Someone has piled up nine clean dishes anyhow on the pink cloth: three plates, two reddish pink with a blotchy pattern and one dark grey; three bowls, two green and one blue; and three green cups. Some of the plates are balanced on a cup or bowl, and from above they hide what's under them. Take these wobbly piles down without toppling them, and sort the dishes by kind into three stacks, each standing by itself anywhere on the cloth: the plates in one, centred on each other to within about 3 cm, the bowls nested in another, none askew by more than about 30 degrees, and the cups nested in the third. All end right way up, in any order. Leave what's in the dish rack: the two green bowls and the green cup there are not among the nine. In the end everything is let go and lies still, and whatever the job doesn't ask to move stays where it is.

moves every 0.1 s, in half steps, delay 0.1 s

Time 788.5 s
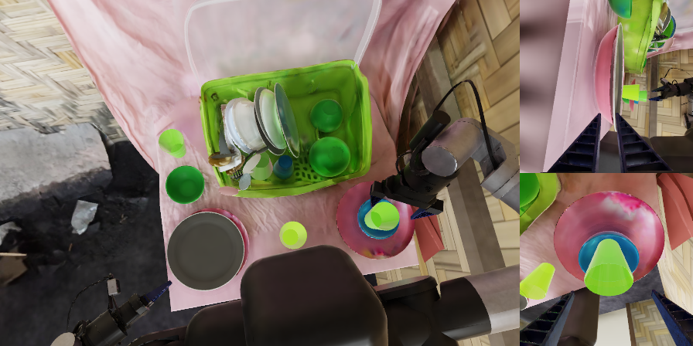C575 R586718279491597476595501470104e629636249 L436753233572524565517403516021e426697162

L492476495
L496492498
hold
hold
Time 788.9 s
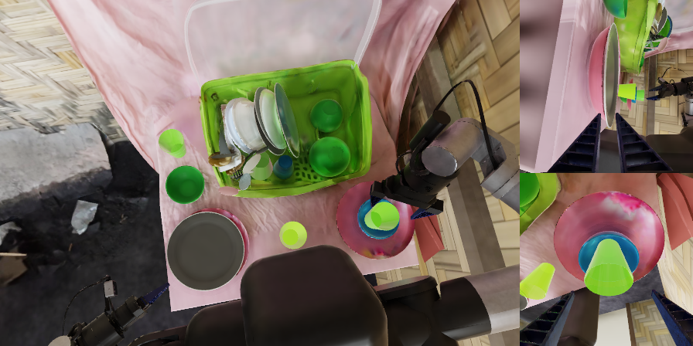C575 R586718279491597476595501470104e629637249 L435750232572524565518403516021e426695160

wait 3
R498520498
R494538497
R492528495
R494522495
R498524496
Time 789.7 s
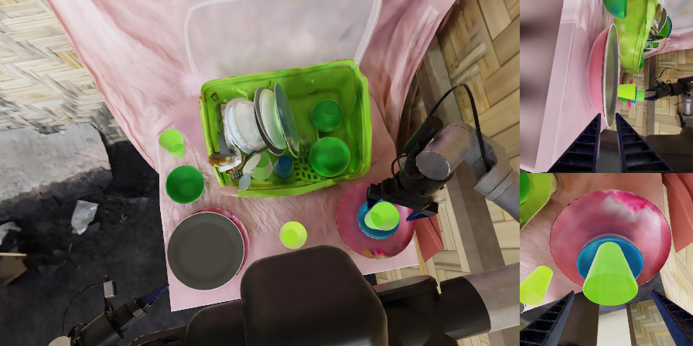C575 R585724278492597476596501470104e630641249 L435750232572524565518403516021e426695160

R497526492
R497522494
R499518494
R498514496
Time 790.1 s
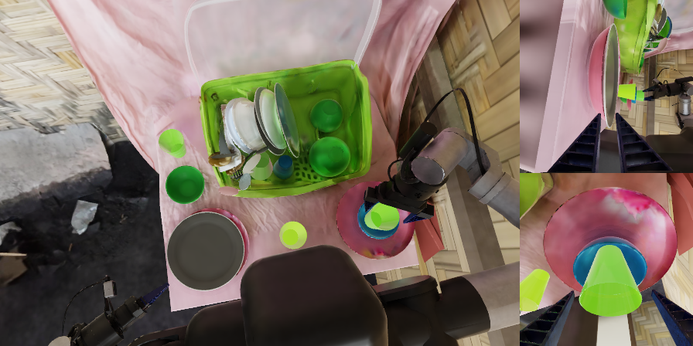C575 R585729277492597476596501470104e630644249 L435750232572524565518403516021e426695160

R498514496
R498516496
R498512496
R498506498500502500460
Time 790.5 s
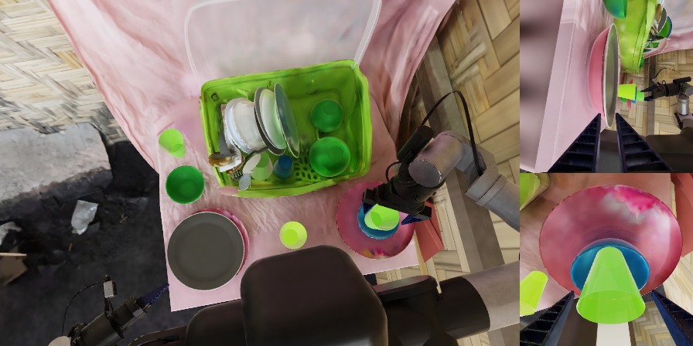C575 R585731276492597476596501471104e630645249 L435750232572524565518403516021e426695160

R498504500500502500460
R500504498500502500460
R500502500500500500460
R500502500500500500460
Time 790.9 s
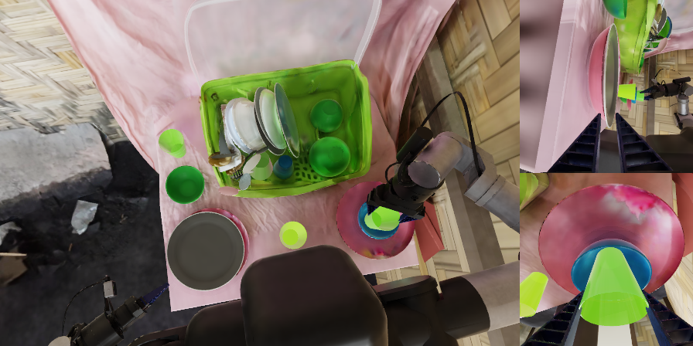C575 R585732276492597476595501470076e630646249 L435750232572524565518403516021e426695160

R500502500500500500460
hold
hold
R500488500 L514474505507508507540
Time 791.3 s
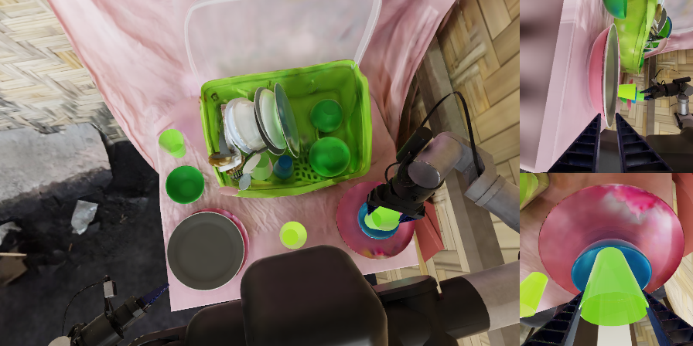C575 R585732276492597476595501470076e630645249 L435750232572524565518403516021e426694160

R500474500 L525446512517514514540
R502474502 L521454510515512514540
R502458502 L537446514513516513540
R500436500 L554426521513522515538
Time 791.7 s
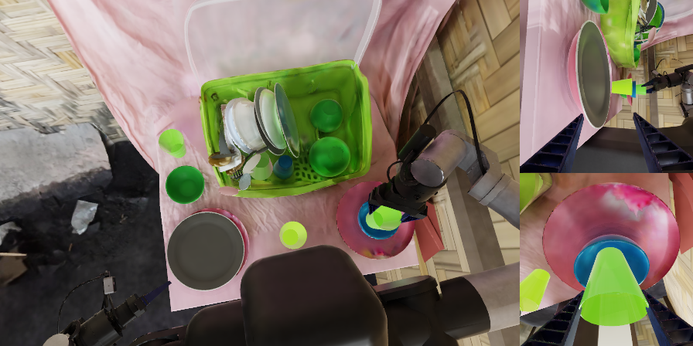C575 R584726276491597476595501469076e630641249 L440741235575524561527404505081e426692156

R480424500 L574420525515528515523
R458426496 L584432526517528516508
R438458492e495542530 L572456521517522514500
R429492491e492572543 L555474513517518512500
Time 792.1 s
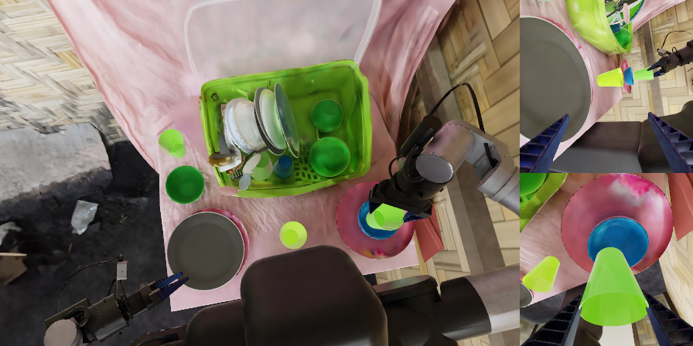C575 R577714275492597476595500468076e628637251 L454727240582527550537408489103e427689154

R425506487 L547484511517516512500
R458502494 L529490509511510507500
R459502492 L527494509511508507500
R443504488e471526545 L533496511517510510500
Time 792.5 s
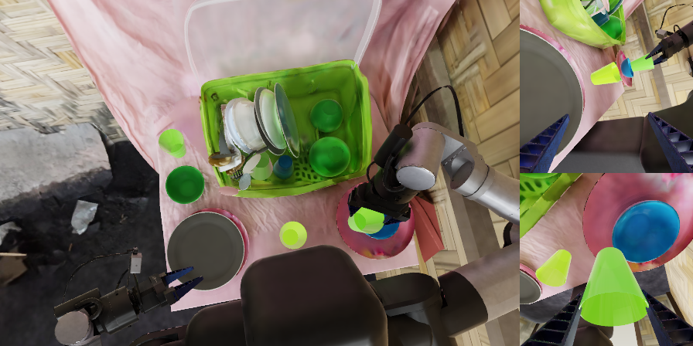C575 R567715273491597476595501469076e626647258 L460725241584528546541411479103e427690154

R427504485498496500490e462526557 L541492512519514510500
R458502494 L525494509511508507500
R459502492 L525496509511508507500
R443504488 L533500509515512510500
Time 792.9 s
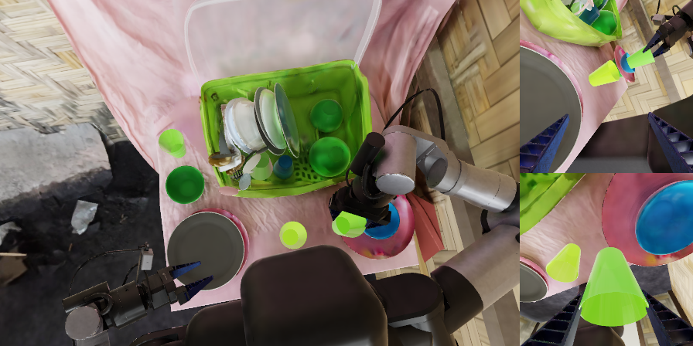C575 R555716271492597475595500469076e619652268 L467725243585530542546418466103e428692156

R429504485e453518550 L541498512519516512500
R461502492e473492530 L525498509511510507500
R461502492 L525498509512508505500
R445504489 L533502511515512510500
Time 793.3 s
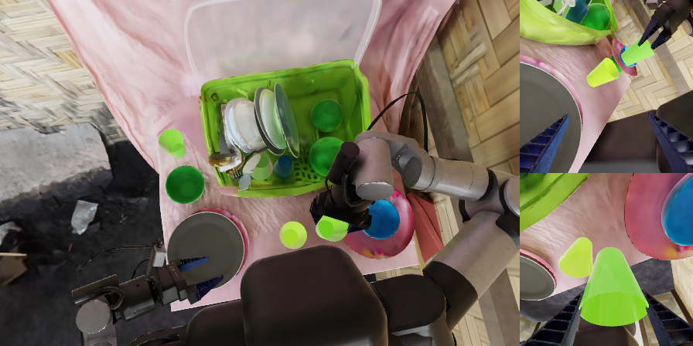C575 R544717268492597475595500469076e611656275 L472725244587532538548425455103e428694158

R435504488 L539498512517514510500
R460502494 L527498509511508507500
R468502495e474486522 L521500508510506505500
R468502495e472482521 L521502508510506505500
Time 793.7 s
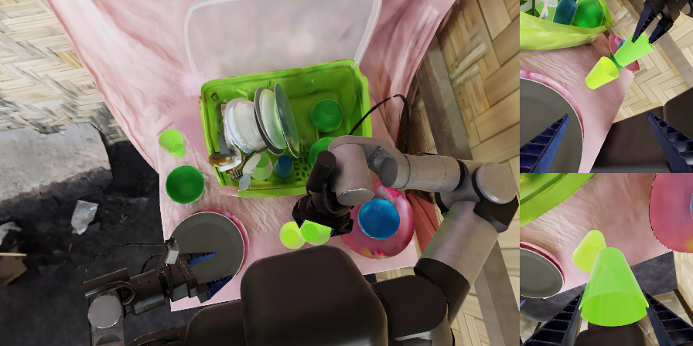C575 R534718266492597475595500470076e604659281 L478725246587534535548431446103e428696160

R468502495 L521500508510506505500
R474502497 L517500508508506505500
R480500498 L515500508508504503500
R484500498 L512500505506504503500
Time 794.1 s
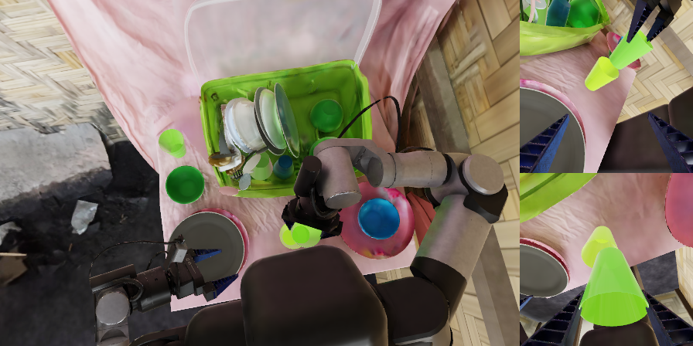C575 R528719265492597475595500470076e599658284 L481726247587535534549436440103e428697161

R486500499e489484509 L510498503
R488500501e489480509 L510498503504502502500
R492500503 L510500503504502502500
R490500501 L510500503504502500500
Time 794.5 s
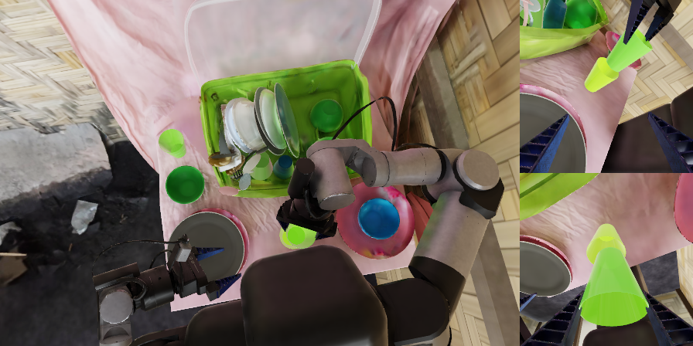C575 R525719265492597475595500470076e596657286 L483726248587536533549439438103e429698162

R488498499 L508500505504502500500
R494498499 L504500504
L502500502
L502500502
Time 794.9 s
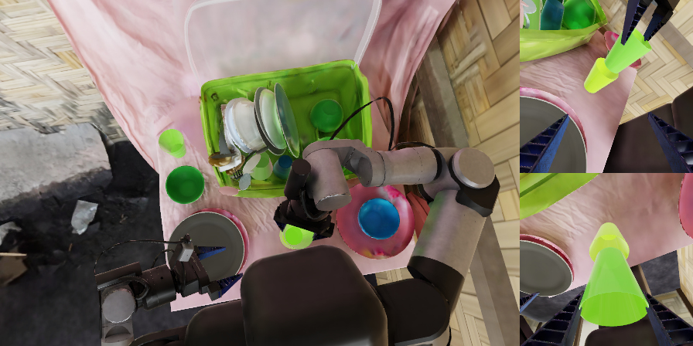C575 R524719264492597475595500470076e594657287 L484726248588535533548440436103e429699162

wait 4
R498516504498500498490
R497534508
R500552504
R500554500498502498490
R500542496
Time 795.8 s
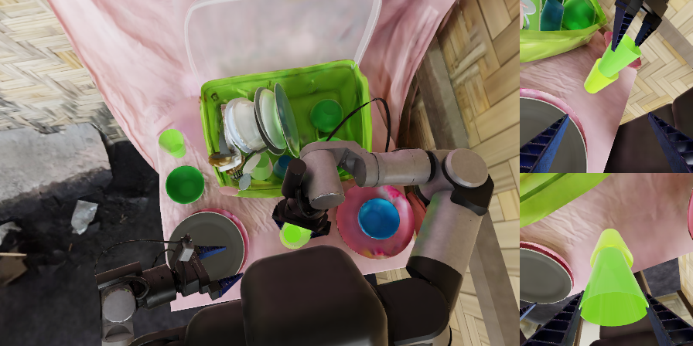C575 R524726266493597475595499470076e594660287 L484726248588535533548440436103e429699162

R500534498
R500530498
R502528496
R500522498
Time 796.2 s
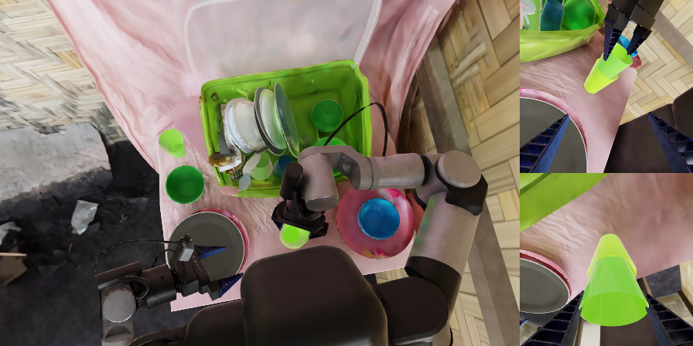C575 R524734266493597475595499469076e593664286 L484726248588535533548440436103e429699162

R500518498
R500516498
R500516498
R500516498
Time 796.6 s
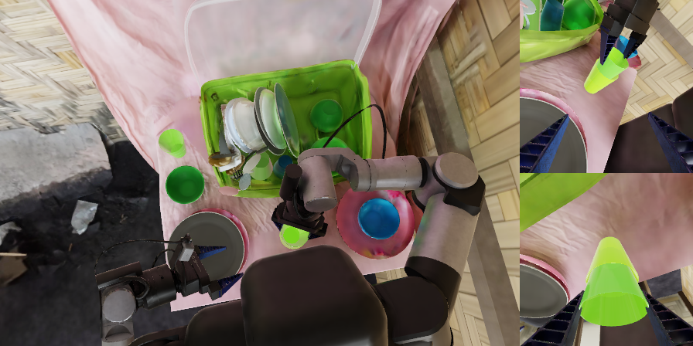C575 R524736266494597475595498469076e593665285 L484726248588535533548440436103e429699162

R500512498
R500508496498500500528
R500506498498500500528
R500504498498500500524
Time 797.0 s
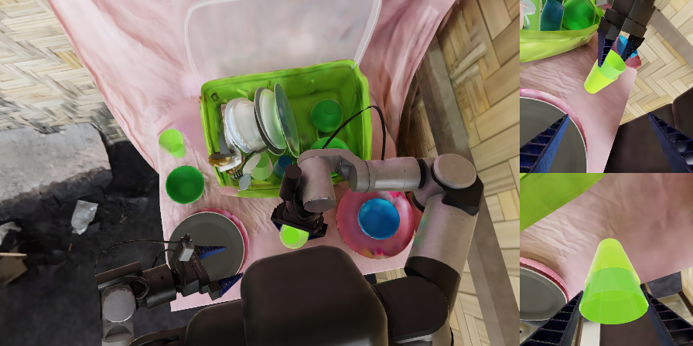C575 R524738266494597475595498469098e593666285 L484726248588535533548440436103e429699162

R500502498500500500506
hold
hold
hold
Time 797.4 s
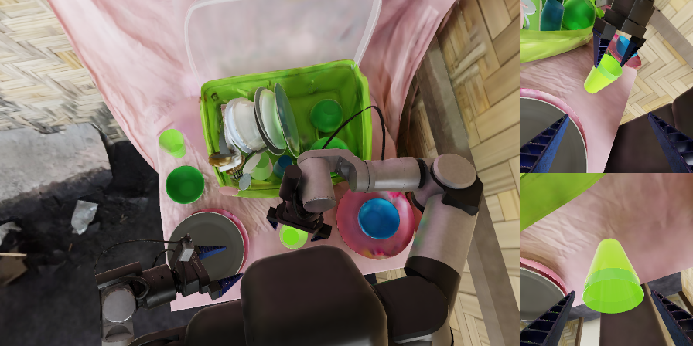C575 R524739266494597475595498469102e593666285 L484726248588535533548440436103e429699162

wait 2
R500480502
R499460506
R501440514502498500500
R503432514
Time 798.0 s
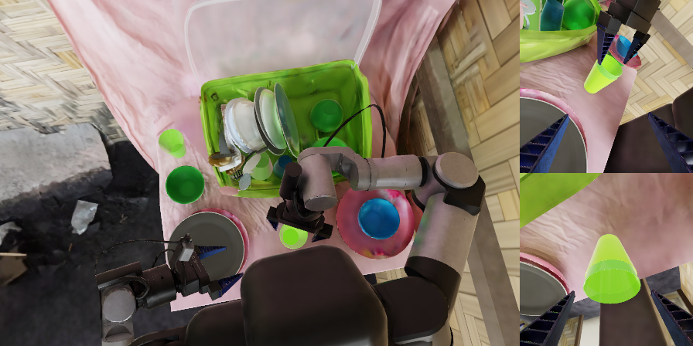C575 R524732266494596473595497470102e594663286 L484726248588535533548440436103e429699163

R526440521509492495460 L519506508511506507500
R550454523511486489460 L537514516521510514500
R545468516509488491460 L537508514519510510500
R549492515509490493470 L533506511517510510500
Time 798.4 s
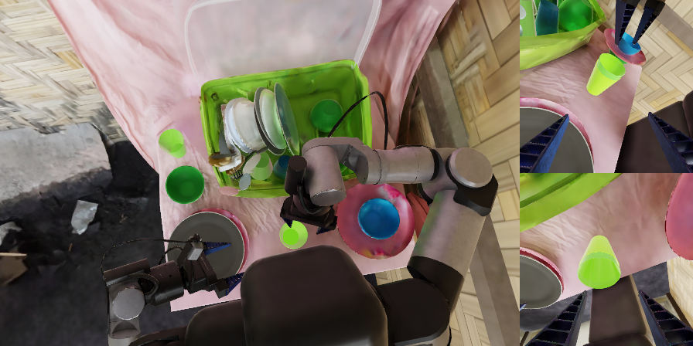C575 R531723269501597478597494476058e596656286 L489728251587538533549450429103e431701164

R563508516509490493482e538468484 L535510513519510512500
R571514513507490491493e542468480 L539508514521510510500
R569516513507492493500 L539510514521510512500
R569518513505492494500 L539510514521510512500
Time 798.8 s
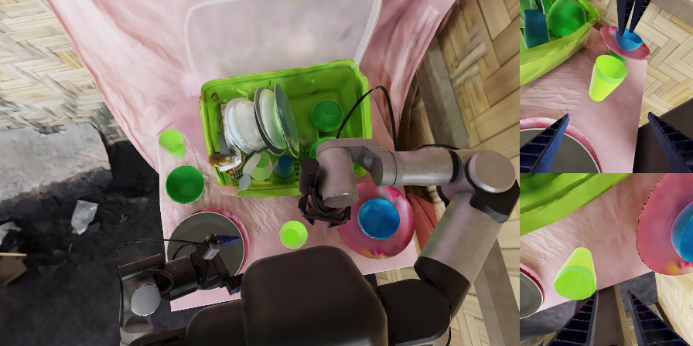C575 R544725272507598484598490483040e603651282 L495731254585542533548465420103e433704167

R571518511505494494500 L539508514521512510500
R567516511509488493500 L541510514521512512500
R562514508511480491500 L541512516521512514500
R550512505509482491500 L537508512519510510500
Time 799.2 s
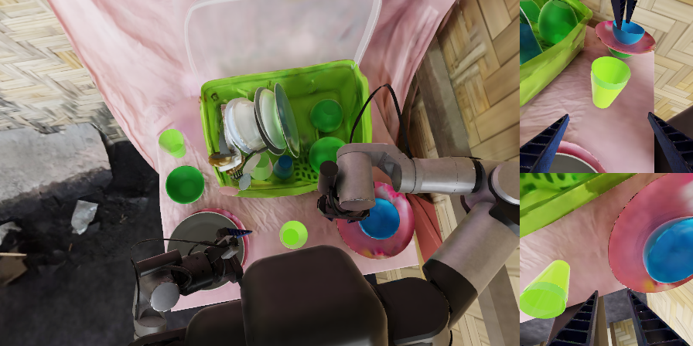C575 R557728275513599490599486492040e610649277 L503734257583545532544482412103e436707170

R542510504507486493500 L529506511515508508500
R534508503505490494500 L522504506511506507500e481498512
R530506503505492494500e509482491 L518504506510504505500e471496513
R524504504505492494500e507482493 L514506501508504505500
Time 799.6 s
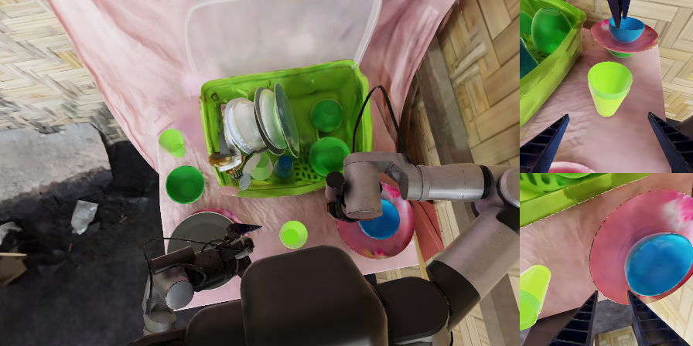C575 R564731275518598495598482499040e613647275 L508735259582546533541493409103e436708173

R518502506504494496500 L512504503506504505500
R514502503502496498500 L508502503506504503500
R514502503502496498500 L508502501504504502500e475494512
R514502501502496498500 L508504501504502502500e469492513
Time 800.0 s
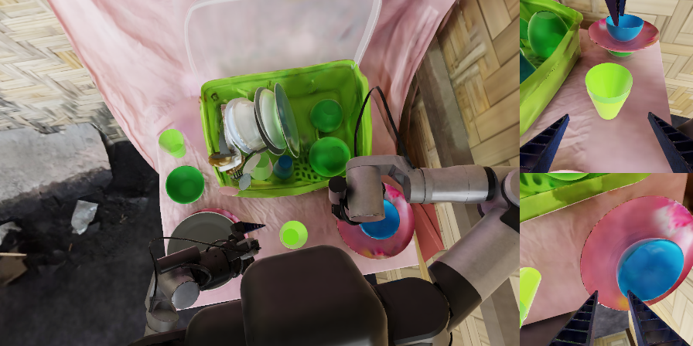C575 R567731276520598498598480502040e614646274 L510736260582546533539497408103e434708174

R514502501502496498500 L508504501504502504500
R514502501502496498500 L508504501504502502500
R508502501 L504500500
Le485496507
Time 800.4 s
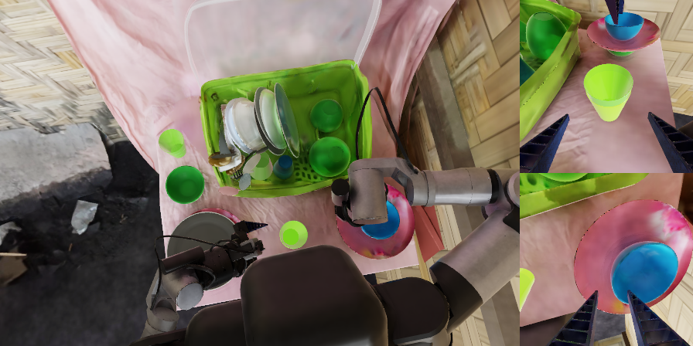C575 R569732276521598500598479504040e615645273 L511737260582547534538500408103e431707176

Le485496507
hold
hold
hold
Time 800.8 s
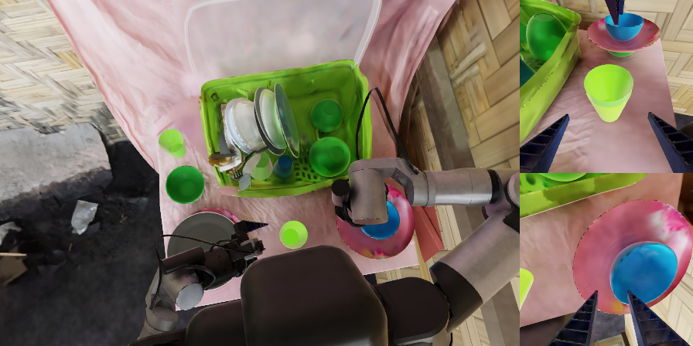C575 R569732276521598500598479504040e615645273 L511736260582547534538500408103e430707177

hold
L514508505
L529516511
L545518516
L545520516e509516535
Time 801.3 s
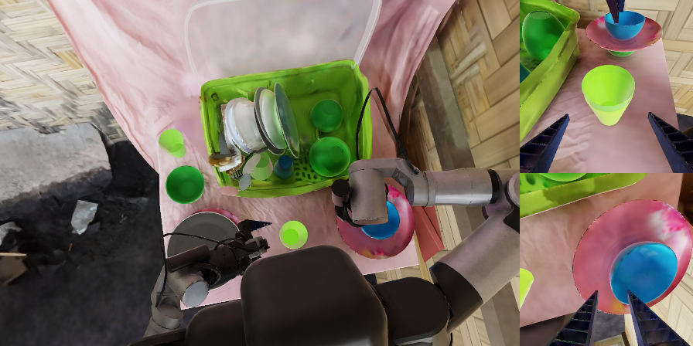C575 R569732276521598500598479504040e615645273 L516739262581547534538500408103e432709179

L537516514e497510534
L527516509
L525514509
L523510508
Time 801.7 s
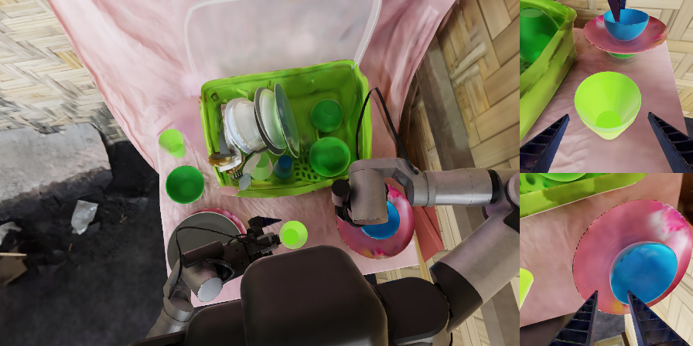C575 R569732276521598500598479504040e615645273 L522743264582547534538500408103e434711183

L517508508e500506520
L513506507e494502522
L510506505
L510506505
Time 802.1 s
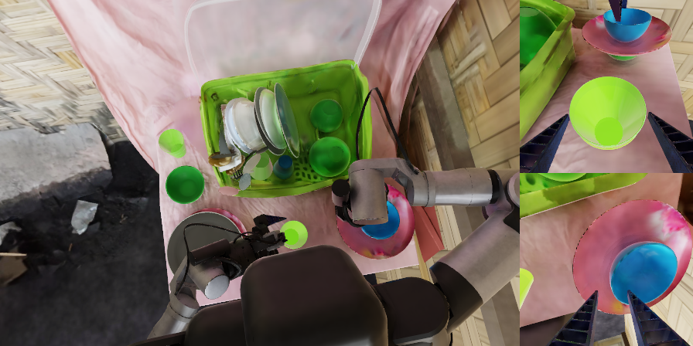C575 R569732276521598500598479504040e615645273 L525744265582547534538500408103e435712186

L512504505
L512504505
L510502505500502500460e494502516
L506500505500502500460e490500515
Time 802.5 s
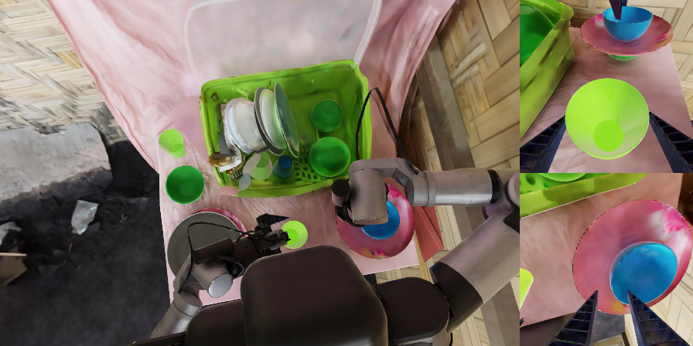C575 R569732276521598500598479504040e615645273 L527745266582547533538499407091e436713187

L502500502500500500460
L500500500500500500460
L500500500500500500460
L500500500500500500460
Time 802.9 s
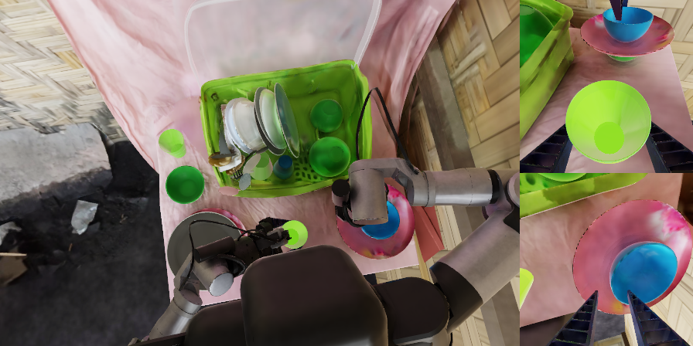C575 R569732276521598500598479504040e615645273 L527745266582547533537499407075e435713188

L500482500
L498464500500498500490
L478444504502490500490
L457436506502484500490
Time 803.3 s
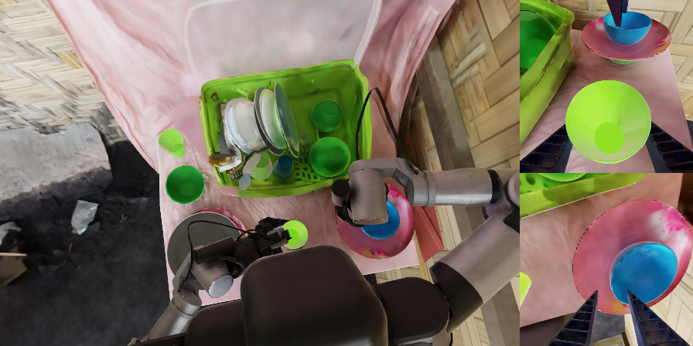C575 R569732276521598500598479504040e615645273 L526741266581547534539499408075e434713188

L441448506502484500490
L435462506502484500490
L431472505500484500490
L455480504500490500490
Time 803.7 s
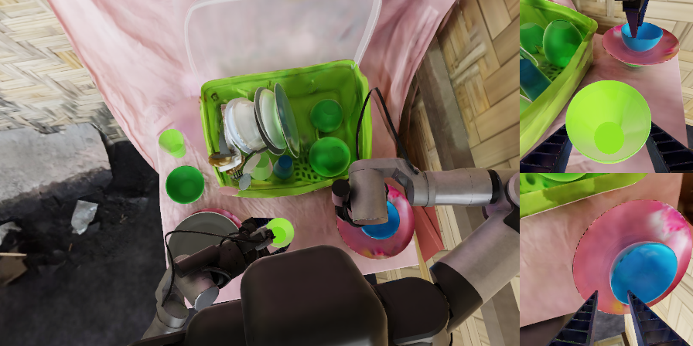C575 R569732276521598500598479504040e615645273 L513731267576547544550499414075e430709181

L453484505502490500490
L439482504502486500490
L425482507502484502490
L451486505500490500490
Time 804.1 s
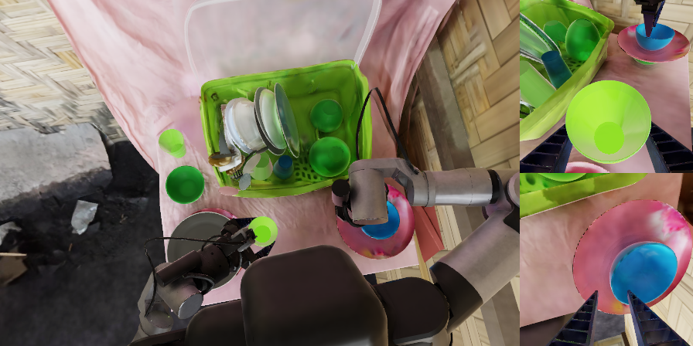C575 R569732276521598500598479504040e615645273 L503728268573547550557500418075e426705175

L451490507500488500490
L439488506500486500490
L425488507500484500490
L449492505502490500490
